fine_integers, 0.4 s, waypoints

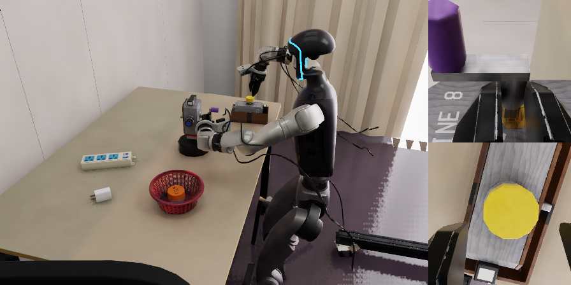R 297 -310 140, 23 12 -97, 45 -89 0, 53. L 385 5 145, 39 -92 0, 0 0 -100, 14. Camera -97 1120 756, 32 -80 -51, -93 -37 0
29679,-30999,14029,-29726,-7027,-3878,5332,38482,516,14465,-4082,20049,-19989,1352

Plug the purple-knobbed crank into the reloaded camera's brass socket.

29676,-31003,14027,-29734,-7008,-3878,5410,38794,622,14379,-4337,19985,-19860,0
